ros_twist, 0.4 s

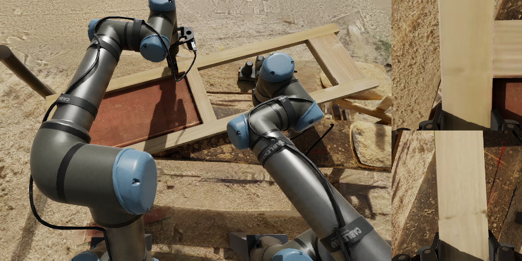R 509 -270 229, 7 -19 -98, -96 -27 -2, 51. L 719 69 230, 2 -3 -100, -96 -28 -1, 51. Camera 154 -10 932, 38 -2 -92, -1 -100 1

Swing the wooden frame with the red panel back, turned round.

right_twist: {linear: {x: -0.211, y: 0.052, z: -0.108}, angular: {x: 0.04, y: 0.02, z: -0.48}}
right_gripper: {position: 0.011}
left_twist: {linear: {x: -0.062, y: -0.075, z: -0.105}, angular: {x: 0.03, y: 0.03, z: -0.49}}
left_gripper: {position: 0.011}
